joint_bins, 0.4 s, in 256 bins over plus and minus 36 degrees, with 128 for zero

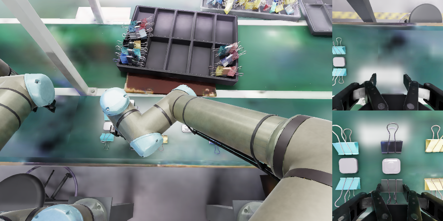R joints 132 -69 111 -133 -89 224, 306 163 37, 0 1 -100, -1 -100 -1, 52. L joints 97 -97 124 -118 -91 8, 376 487 142, 0 0 -100, 0 100 0, 65. Camera 81 18 777, 43 1 -90, 2 -100 0

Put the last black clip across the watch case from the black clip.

128 129 129 126 128 128 34 128 128 128 128 128 128 191
